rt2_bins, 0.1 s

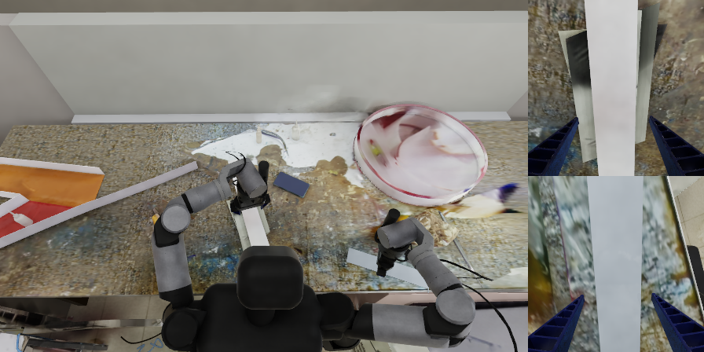R 225 -468 25, -5 -16 -99, -94 35 -1, 85. L 422 38 95, 12 3 -99, 27 -96 0, 89. Camera -107 -7 1160, 55 -1 -84, -1 -100 0

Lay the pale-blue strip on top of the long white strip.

0 128 128 126 128 128 128 47 128 128 128 128 128 128 32
